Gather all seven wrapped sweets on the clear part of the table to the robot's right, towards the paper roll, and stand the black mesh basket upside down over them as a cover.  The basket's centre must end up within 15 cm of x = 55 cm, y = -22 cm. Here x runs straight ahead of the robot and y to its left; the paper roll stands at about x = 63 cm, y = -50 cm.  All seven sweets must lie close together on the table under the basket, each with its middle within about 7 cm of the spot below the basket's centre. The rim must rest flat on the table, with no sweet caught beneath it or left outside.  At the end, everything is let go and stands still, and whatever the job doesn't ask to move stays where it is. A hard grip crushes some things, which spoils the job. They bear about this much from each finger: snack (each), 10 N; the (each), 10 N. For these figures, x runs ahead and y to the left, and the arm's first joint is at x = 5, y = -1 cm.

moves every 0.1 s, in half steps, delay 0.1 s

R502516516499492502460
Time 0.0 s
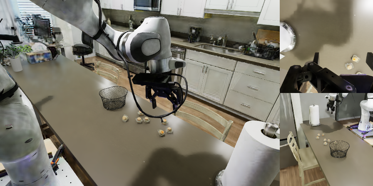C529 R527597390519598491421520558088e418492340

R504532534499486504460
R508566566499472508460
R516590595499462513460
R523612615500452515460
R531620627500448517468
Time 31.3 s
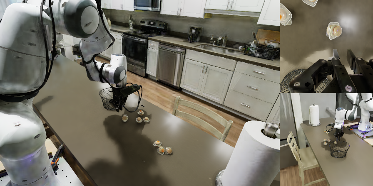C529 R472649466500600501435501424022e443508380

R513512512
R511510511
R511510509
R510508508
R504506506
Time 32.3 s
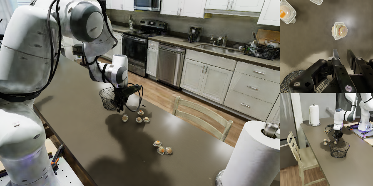C529 R473651468499600499437499422022e446511382

R499496497
R500498496
R500498496
R500498496
R500498496
R500498496
R500498496
R500498496
R499498497
R499498497
R499498497
R499498497
R498522499501502498500
R497548503
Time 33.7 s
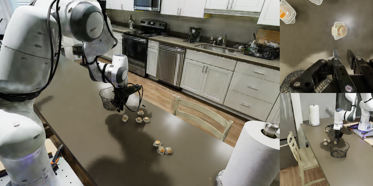C529 R473651468500600499436499423022e446511383

R496568509
R497584518
R500570522
R502550522
R507530525
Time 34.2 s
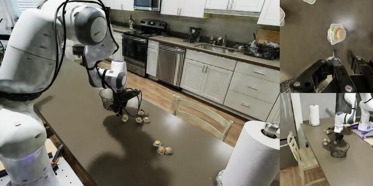C529 R472660466500600497436498423022e448514385

R508518527
R508514527
R509514525
R507516520
R505514515
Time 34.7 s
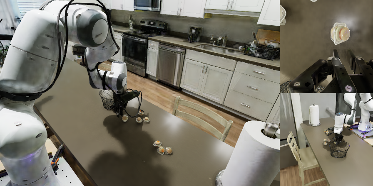C529 R472661468500600499436499423022e448515387

R503510508
R501504503
hold
R499496497
R499496497
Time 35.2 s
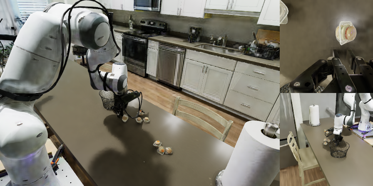C529 R473663470500600499436500423022e449517388

R499496497
R499496497
R499496497
R499496497
R499496497
R499496497
R499496497
R499496497
R499496497
R499496497
R499496497
R497498497
R497500497
R498500495
R498500495
R506498485
R517494474
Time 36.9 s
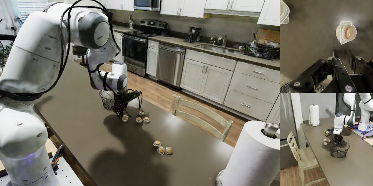C529 R473663469500600499436500423022e449517387

R541494458
R561492445
R586496427
R599498415
R608500408
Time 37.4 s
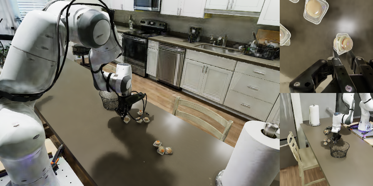C529 R482662461501600498434499425022e451515384

R609500406
R608500408504496501500
R608500410504496501500
R607502412504496501500
R607502412506496502500
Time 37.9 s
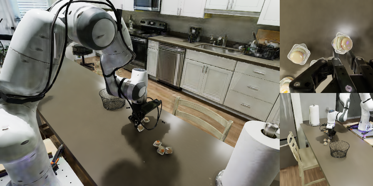C529 R503662443501600497434499425022e458514375

R606504413506496502500
R607504416506496502500
R609504417506496502500
R613506423506496502500
R611508428506498502500
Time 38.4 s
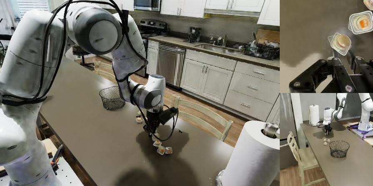C529 R525661422501600498435499424022e464514366

R606512435505498504500
R586516453502498505500
R569518468502496505500
R544518488501496507500
R527518502501496507500
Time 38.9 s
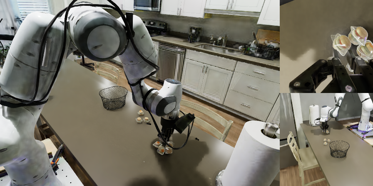C529 R539660410503600498435500424022e468515360

R516516509503496508500
R513516512504498506500
R511516511504498506500
R511516509502498505500
R510514508
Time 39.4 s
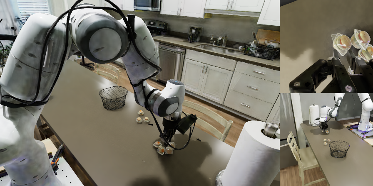C529 R540661410501600499435500424022e470517360

R508510507
R505506504
hold
hold
R496496499
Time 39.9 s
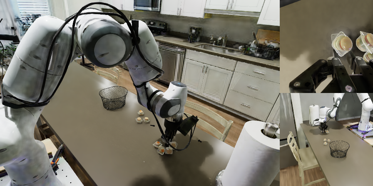C529 R542663411500600499436499423022e471519361

R496496499
R496496499
R497496497
R497496497
R497496497
R497496497
R496496499
R496496499
R497496497
R497496497
R497496497
R497498497
R497498497
R496500499
hold
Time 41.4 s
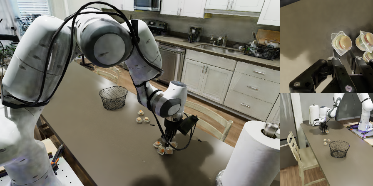C529 R541662411500600499436499423022e471518361

hold
hold
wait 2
R499476504
R493450506500498500500
R474420533500490500500
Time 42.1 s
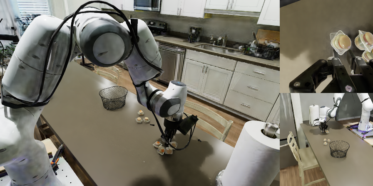C529 R541661411500600499436499423022e469517361

R452398556502482501500
R425422595502474501500
R406454620499470502500
R396486635499468502500
R395506643499470502500
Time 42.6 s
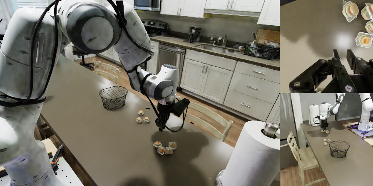C529 R529647429500600500448500415022e462511363

R400514645498470499500
R408516646498472499500
R416520649498472499500
R424522657498472499500
R430524657498472499500
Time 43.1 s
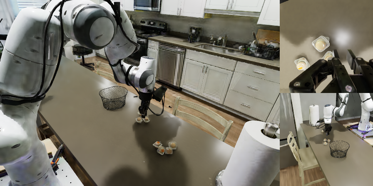C529 R506647455500600500466500406022e458512373

R433524656500474500500
R451524631500480500500
R467524608500484500500
R493524571498492499500
R509522542
